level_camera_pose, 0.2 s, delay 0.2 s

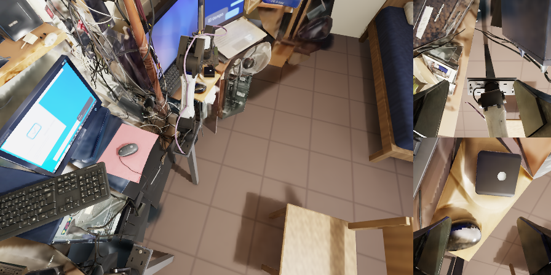R -3 838 924, -2 88 48, 100 -2 7, 87. L -471 580 -111, -44 89 13, 29 0 96, 87. Camera 885, 0 89 47, 100 0 0
R499710481498588548600498507087 L382645222456589513529500596087

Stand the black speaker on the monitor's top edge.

R502713483500591542600500500087
